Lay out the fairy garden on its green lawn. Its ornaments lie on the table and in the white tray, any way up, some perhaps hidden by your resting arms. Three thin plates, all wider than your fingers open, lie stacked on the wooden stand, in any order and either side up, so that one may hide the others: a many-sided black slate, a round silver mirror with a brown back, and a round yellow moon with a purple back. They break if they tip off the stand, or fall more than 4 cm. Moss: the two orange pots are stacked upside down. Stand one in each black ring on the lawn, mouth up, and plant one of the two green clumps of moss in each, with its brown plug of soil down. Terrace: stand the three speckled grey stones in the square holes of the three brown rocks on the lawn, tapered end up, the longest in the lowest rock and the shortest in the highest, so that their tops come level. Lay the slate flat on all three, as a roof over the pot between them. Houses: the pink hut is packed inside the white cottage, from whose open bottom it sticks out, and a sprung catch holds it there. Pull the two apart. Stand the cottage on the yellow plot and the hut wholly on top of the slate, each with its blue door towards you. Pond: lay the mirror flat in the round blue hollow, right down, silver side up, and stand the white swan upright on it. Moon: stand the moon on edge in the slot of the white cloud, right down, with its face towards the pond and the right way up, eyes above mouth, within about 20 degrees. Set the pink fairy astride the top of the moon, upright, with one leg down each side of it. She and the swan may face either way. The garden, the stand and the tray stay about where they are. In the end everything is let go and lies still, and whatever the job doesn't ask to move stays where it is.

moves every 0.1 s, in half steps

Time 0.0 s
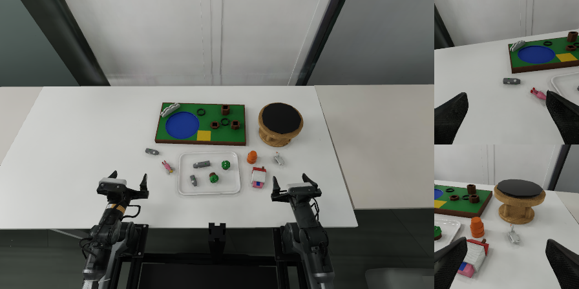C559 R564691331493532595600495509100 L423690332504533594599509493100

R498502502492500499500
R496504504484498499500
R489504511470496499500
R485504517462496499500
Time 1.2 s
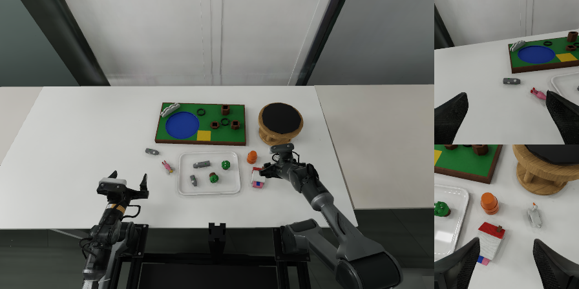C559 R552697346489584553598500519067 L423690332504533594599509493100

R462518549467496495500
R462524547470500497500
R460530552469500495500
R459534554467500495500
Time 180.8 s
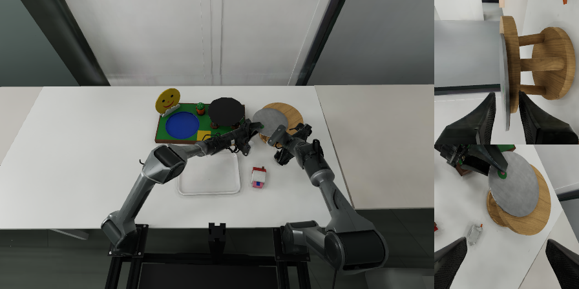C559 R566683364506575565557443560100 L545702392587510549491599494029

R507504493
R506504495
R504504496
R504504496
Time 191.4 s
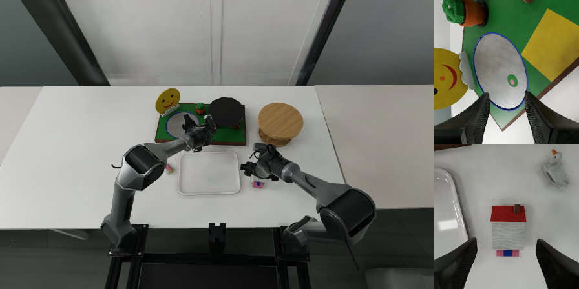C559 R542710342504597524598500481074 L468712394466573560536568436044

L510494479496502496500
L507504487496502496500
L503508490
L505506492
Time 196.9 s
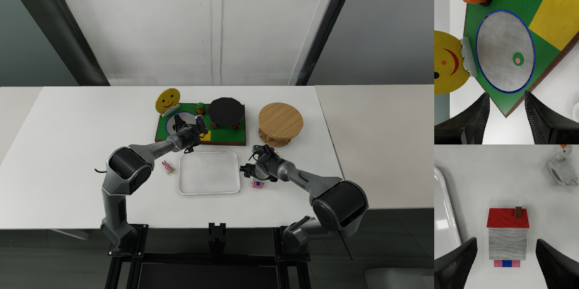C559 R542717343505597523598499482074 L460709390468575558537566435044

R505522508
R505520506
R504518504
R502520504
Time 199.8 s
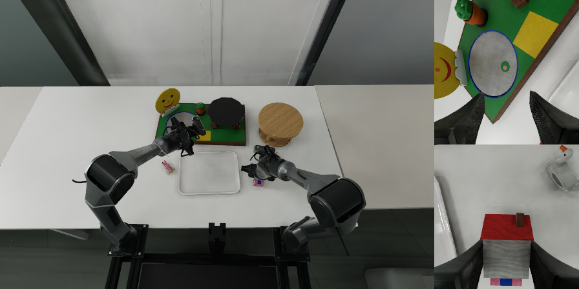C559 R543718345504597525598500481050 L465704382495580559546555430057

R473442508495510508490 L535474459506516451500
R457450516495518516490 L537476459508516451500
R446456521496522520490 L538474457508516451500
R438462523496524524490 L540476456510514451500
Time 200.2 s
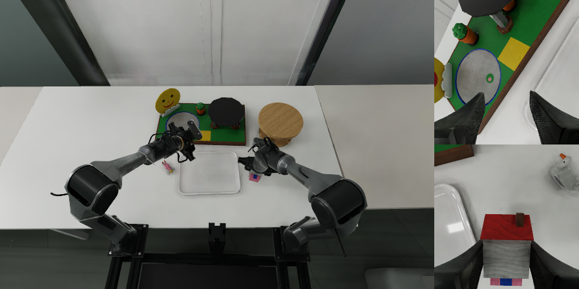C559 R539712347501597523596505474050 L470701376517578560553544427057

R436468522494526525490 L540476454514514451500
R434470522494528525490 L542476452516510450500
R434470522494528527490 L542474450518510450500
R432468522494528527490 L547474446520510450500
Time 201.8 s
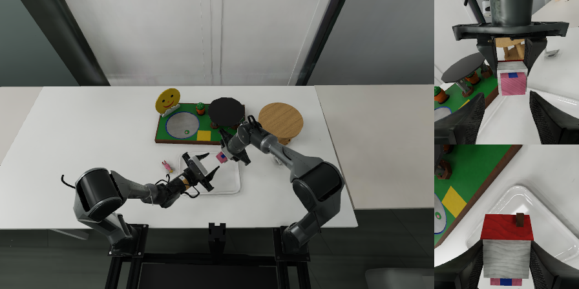C559 R510701361474594521563533430050 L496696348568526569561533428057

R476482502501504508490 L520496524
R478482502501502508490 L514496521
R482484502501500506490 L510494519
R484484501 L510496517
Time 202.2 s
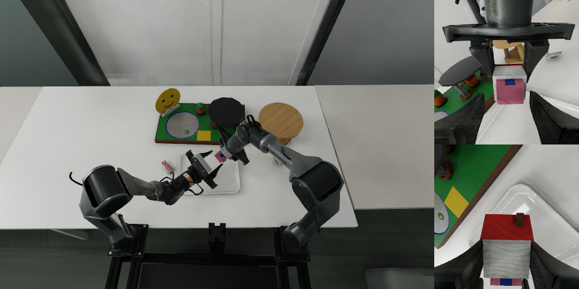C559 R509700361473594521562534429050 L499696351568525569561534428057

R484486499 L510496517
R484486497 L510498517
R486486497 L510498517
R490488499 L507498513
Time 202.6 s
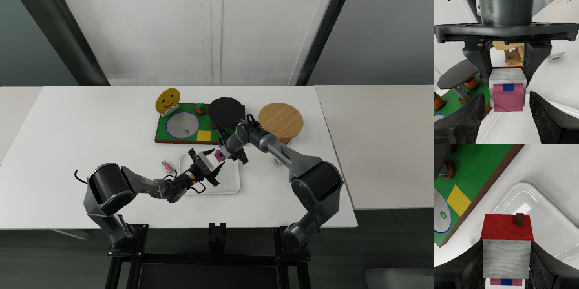C559 R508699362472594521561535429050 L501697353568525569561534428057

R494492499 L503496508
R496496498 L499496506
R498496500 L498496504
L498496504
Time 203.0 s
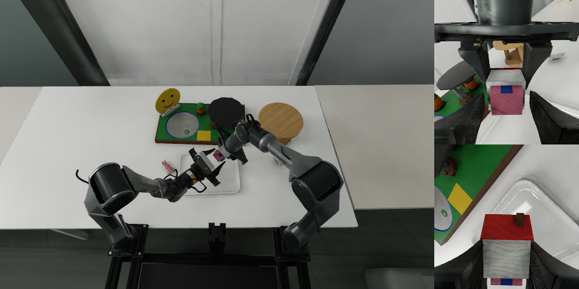C559 R507699361471593521561535429050 L502697353568525569561534428057

L498496504
L498496504
L498496502
hold
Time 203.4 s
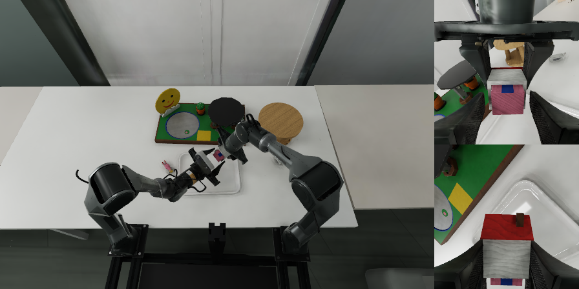C559 R507699361471593521562535429050 L501696354568525570561533429057

hold
hold
hold
hold
hold
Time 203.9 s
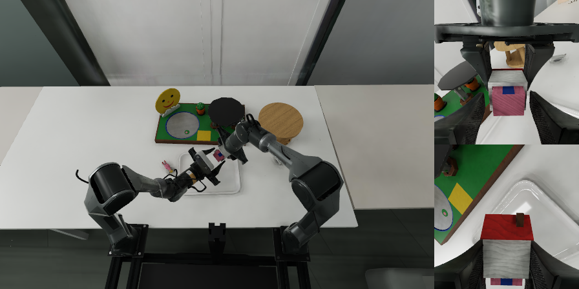C559 R507699361471593521562535429050 L501696354568524570562533429057

L500502500500500500468
L500502500500500500468
L500502500500500500481
L500502500500500500488
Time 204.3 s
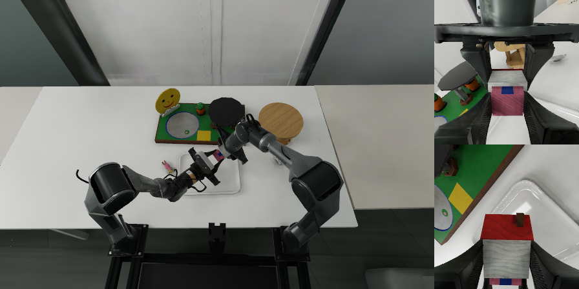C559 R507699361471593521562535429050 L501696354568523570562533429038

L500502500500500500488
L500502500500500502488
R500500498500500500514
R500500498500500500514
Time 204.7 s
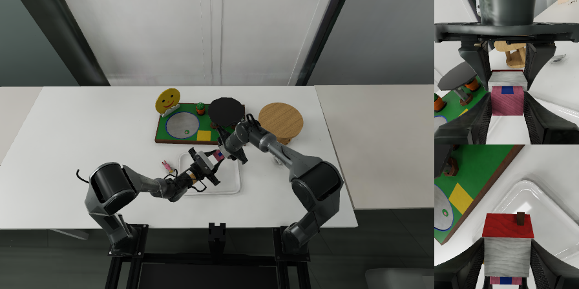C559 R507698361471593521561535429057 L501696354568524570562533429038

R504490496500500500510
R508482495
R515462489 L500496500
R519448484 L500496500
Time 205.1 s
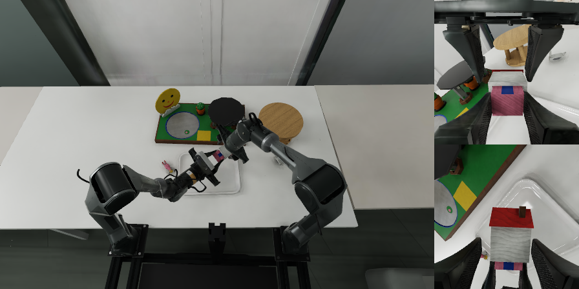C559 R507693360470593522562536430062 L501697354568525570561534429038

R521440486500502502511 L500492500497500494490
R521440490502502504511 L498490498493498489490
R518446494506502505506 L496486496484496477490
R512450497509500507500 L494480495479496470490
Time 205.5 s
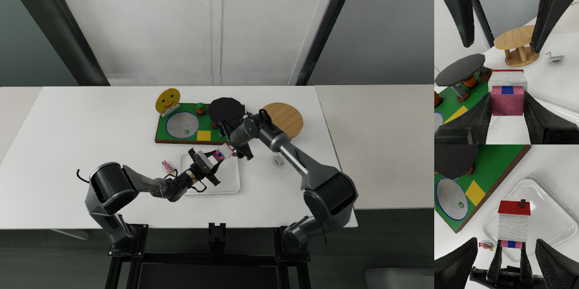C559 R510682359467591525561541432073 L501697354568525569564526428038

R506454499509498509500 L492474495475496464490
R504456502509498511500 L489470493472496460490
R504458502509496511500 L491468493472496458490
R504460500509494511500 L491468493472494458490
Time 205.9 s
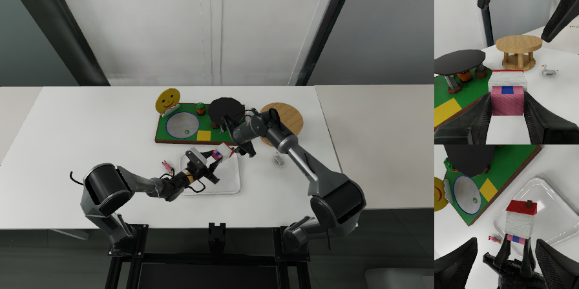C559 R510675358461587529559548435073 L500694353570523568569505428038

R502462500509494511500 L491468493472494458490
R502464500509492511500 L491466493472494458490
R502468500507492511500 L489468493472496458490
R502472500507492513500 L489468491472496458490
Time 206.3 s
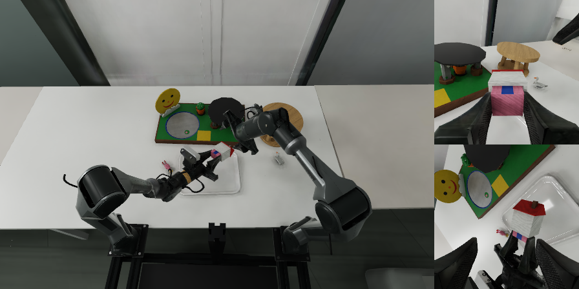C559 R509668358454583532558556441073 L498691352571520567570478432038

R500476500507490513500 L489468491472496458490
R500480500507490511500 L491466491472494458490
R500488498505490512500 L491466493472494458490
R502492498505490512500 L491468493472494458490
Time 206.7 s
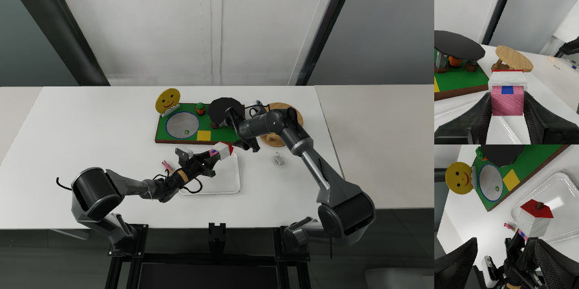C559 R509662358444576532557564448073 L497687351573516567564450442038

R502496498505490512500 L489468493472496458490
R502498498505490512500 L489468491472496458490
R502500500505490514500 L489468491474494458490
R500500500505490514500 L489468491474494458490
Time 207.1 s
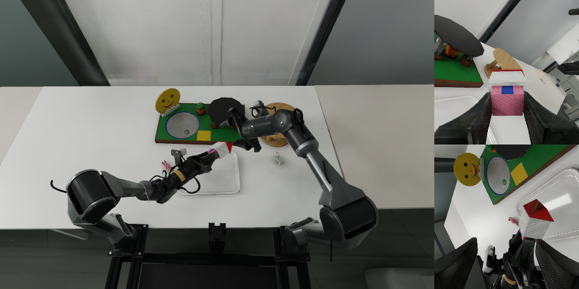C559 R509661357437571531555570454073 L495684351573511567553429454038

R500502500505490514500 L489468493474494460490
R500504500505492514500 L489468493472494458490
R500506500505492514500 L489468493472494458490
R502508500505492514500 L489470491472494458490
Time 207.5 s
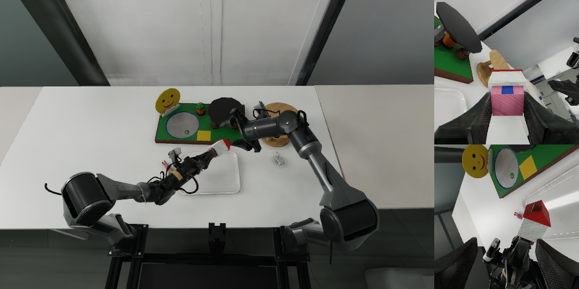C559 R508660356429564529552575460073 L494681350572508569538413469038

R502510500505494516500 L487470491472494458490
R502512500505494516500 L487468491472494458490
R500512500505494516500 L487468493472494458490
R500512502505496516500 L487470493472494458490
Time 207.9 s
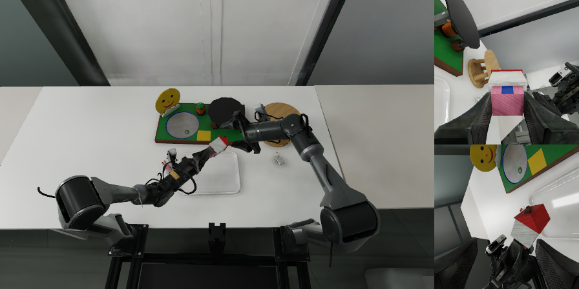C559 R508661355423558528548580465073 L492677349571504570522404484038

R502514500505498516500 L487472493470496458490
R502516500506498518500 L487474491470496460490
R502518500508498517500 L489474491470494460490
R502518502508500517500 L489476491470494460490
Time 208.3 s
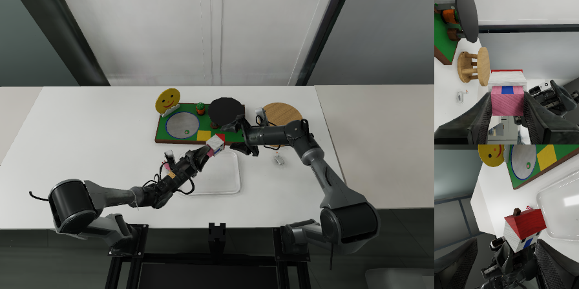C559 R507662354416548527540587470073 L491673348569500572498400503038

R500518502507502515500 L487478493470494460490
R498518504507502515500 L485478493470494460490
R489520509507504511500 L487480493471496464490
R481522514505504510500 L489482493473496466490
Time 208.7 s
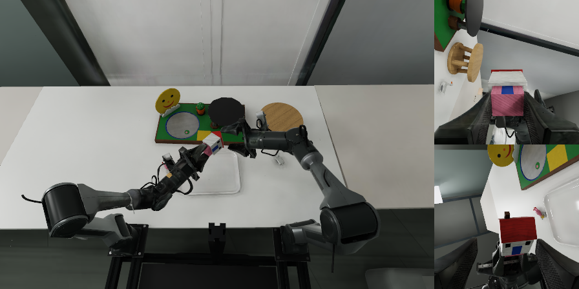C559 R506664354413539531532591475073 L489670348566499575477404518038

R473524516501504506500 L491486493480496476490
R469528517 L494488495486498483490
R473530514 L496490496493498489490
R481526512 L498492496495500492490
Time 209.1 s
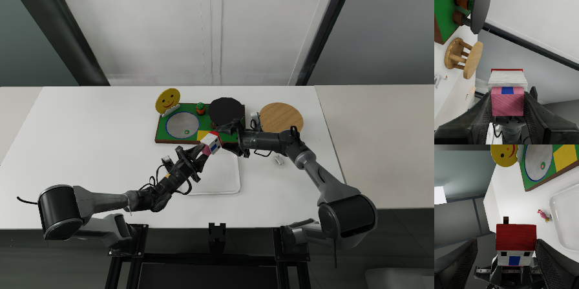C559 R502665356413537532530592476073 L487670348564499577469408525038

R485522511 L498490496497500494490
R485522509 L501488494
R483522508 L503486494501502494490
R481520508 L505484494503504494490
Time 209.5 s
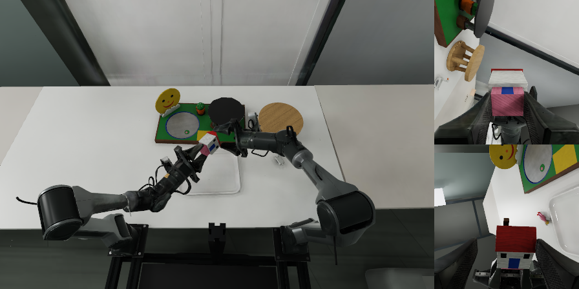C559 R500667357413537533531592476073 L486671348563501578468409527038

R478520506 L507482493506504495490
R480518504 L509482493506504495490
R482516500 L511482493506504495490
R484514495494496501500 L511480491506506495490
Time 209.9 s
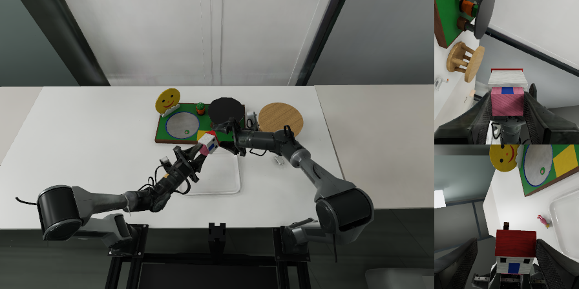C559 R499668359414537535531592476073 L485671348562501578468409527038

R485514493494496501500 L511482493506506495490
R485516493494496501500 L511484493506506495490
R485516493494496501500 L513484493506506497490
R485516491494494501500 L513484493506504497490
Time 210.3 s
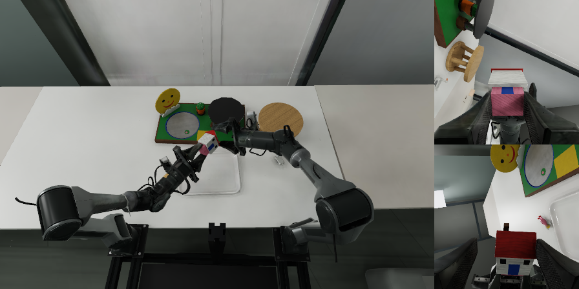C559 R499667360414537535531592477073 L485671348562501578467409527038

R487516491492494501500 L513484493506504497490
R487516491492494501500 L513484493504504498490
R487516491492496501500 L513484493504506498490
R487516491492496501500 L513484493506506497490
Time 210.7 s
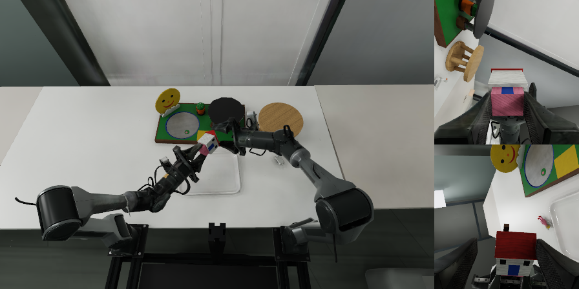C559 R499667360414537535531592477073 L485671348562501578467410527038

R487518491492494501500 L513486493504504498490
R487516491492494501500 L512486495506504497490
R479524490488490503500 L511486493506504497490
R475530490486488505500 L512486495504504498490
R473532490486486505500 L512486495504504498490
R475528486486486505500 L512486495506504497490
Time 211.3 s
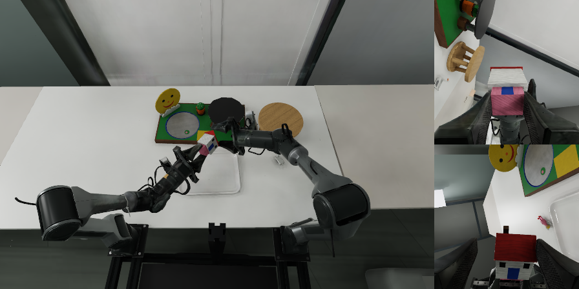C559 R498669361413537533530592476073 L485672348562502578468409527038

R473526484486486505500 L512482495506506497490
R470528483484484505500 L514482495506506495490
R470530481484482505500 L514480495506506495490
R470530479484482505500 L515478493506506495490
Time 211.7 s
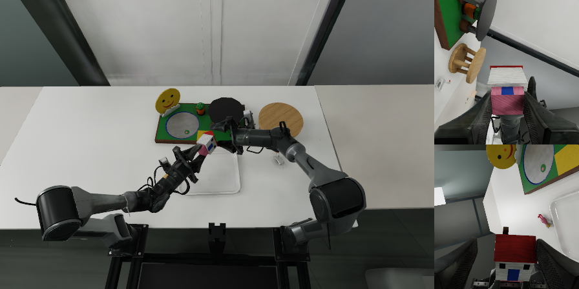C559 R497671362412537530530592475073 L485673348562503578469409528038

R472528476486484505500 L517476492507506493490
R474524474486486505500 L517474492507506493490
R476520474488488503500 L517472492507506493490
R477518472488488503500 L518472494507506493490
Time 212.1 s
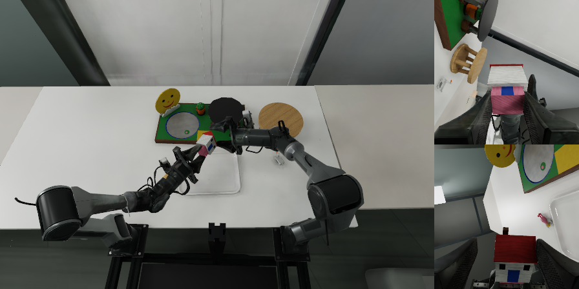C559 R496672362411536529529592474073 L485673348562503578469409528038

R477518472488488503500 L518472494507506493490
R477518472488488503500 L518472494507506493490
R477518472488488503500 L518472494507506493490
R477518472488488503500 L518472494507506493490
R495512468488488503500 L518472494507506493490
R511506465488488503500 L518472494507506493490
R519502464488488503500 L516472495507506493490
R511506467490490501500 L512476497507504493490
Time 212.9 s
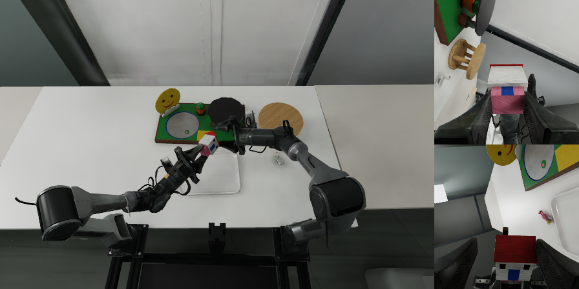C559 R499669361410535527528592474073 L487671347565501576469409527038

R511510469490490499500 L504482500506500495490
R512514471490492499500 L498490502
R514518471490492499500 L496494504
R514518473490492497500 L493502507
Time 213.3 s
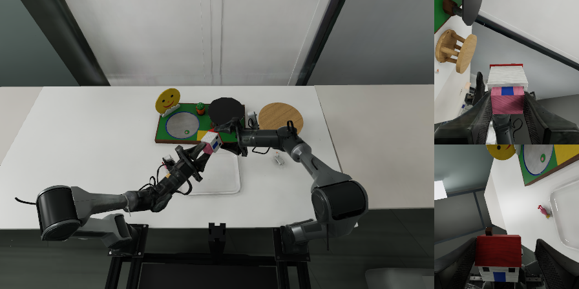C559 R500669358409535524528592473073 L489666346566494575465409524038

R517510482494496499500 L487524507493494507490
R519510484494498497500 L487524507493494507490
R521510486494498497500 L487524507495496506490
R517512488494498499500 L490522505494496505490
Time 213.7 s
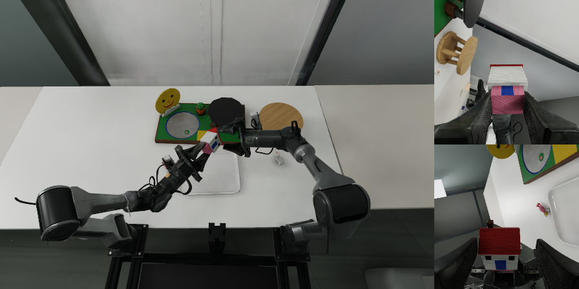C559 R503668357409535523529592473073 L488666347565495576465410524038

R511514491494498499500 L494518503496498504490
R505514494 L498512500
R503514494 L500510500
R503512494 L502508498
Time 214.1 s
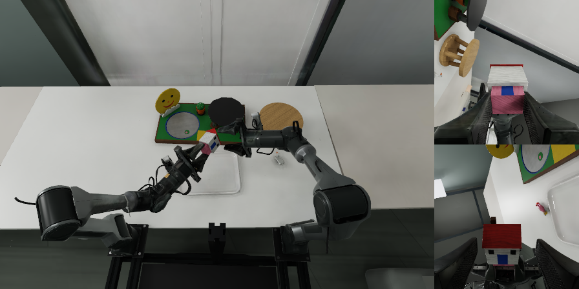C559 R504668356409535522529592473073 L487668347565497576466409525038

R503514494 L502506500
R504512496 L500504500
R504508498
R502504500
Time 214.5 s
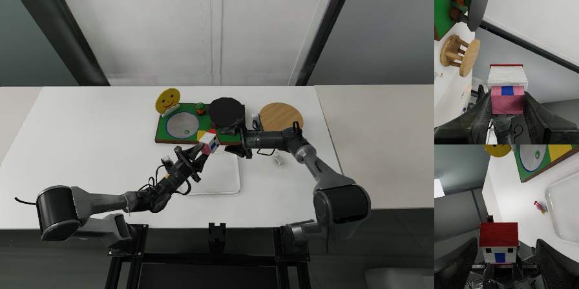C559 R504669356409536521529591472073 L487668347565497576466409525038

hold
hold
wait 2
R505492492502502498500 L505492494500502498490
R511484483502506496500 L509486487
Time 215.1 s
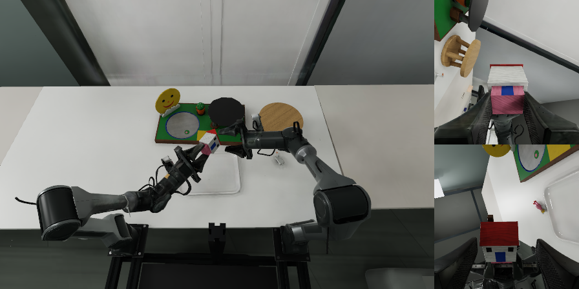C559 R504669355409537521530591471073 L488669347565498576467409526038

R512478481504506496500 L511482485502504496490
R513476483506508495500 L509476487503504494490
R511480489506508495500 L507470489503502492490
R511484493504506496500 L507468489503502492490
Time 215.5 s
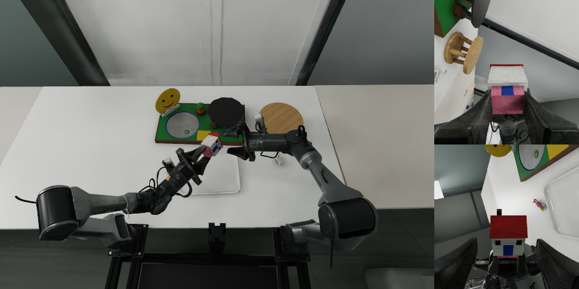C559 R506666352410538524531591471073 L489669345566499575468409526038

R509486493504506496500 L505468492503502492490
R509486493506506495500 L505468492503502492490
R509484493506506495500 L507470491503502492490
R508486495504506498500 L505472494503502492490
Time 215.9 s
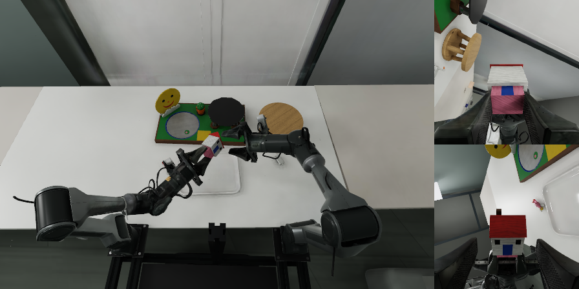C559 R507664350412539525532590472073 L490667343567497574467409526038

R506492499 L504474496503502492490
R504494504 L502474498503500492490
R503496506 L502476498503500494490
R503496506 L502476498503500494490
